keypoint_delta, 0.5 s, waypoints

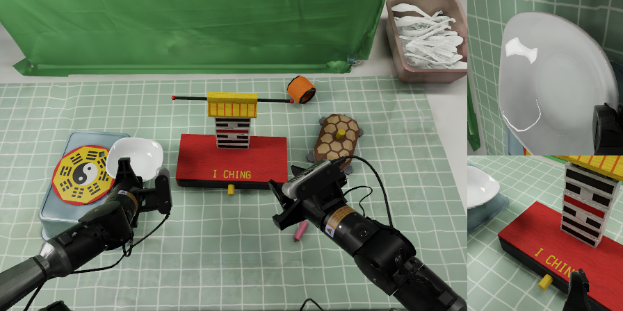R 85 588 246, -50 50 71, 82 0 57, 47. L -227 710 294, -8 76 65, 4 65 -76, 3. Camera 848, -1 89 45, 100 2 0

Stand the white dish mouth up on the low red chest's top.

R500500500496500497504500502 L586519516511490513511494505
